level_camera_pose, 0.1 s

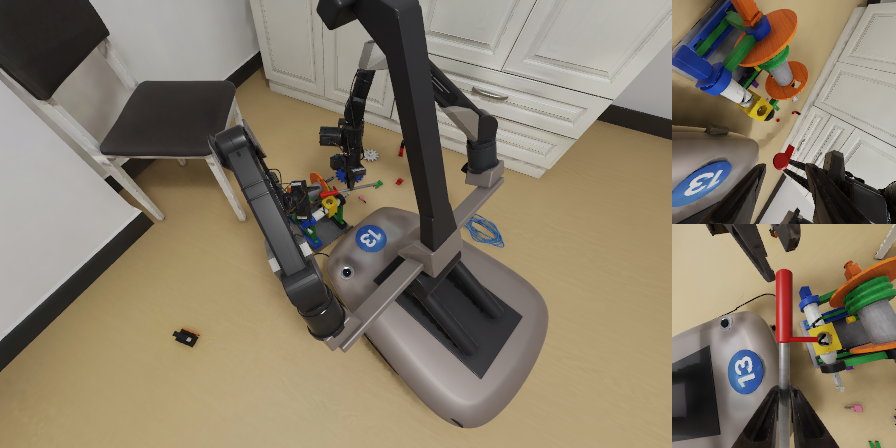R 51 740 616, -1 93 -35, -40 32 86, 10. L -56 719 562, 60 48 64, -15 -72 68, 39. Camera 1061, 0 85 53, 100 0 0
R513685404499593465460532586010 L486680391560548564485428568039

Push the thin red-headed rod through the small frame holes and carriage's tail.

R513685404499593465460532586000 L488682392560547564485428567039
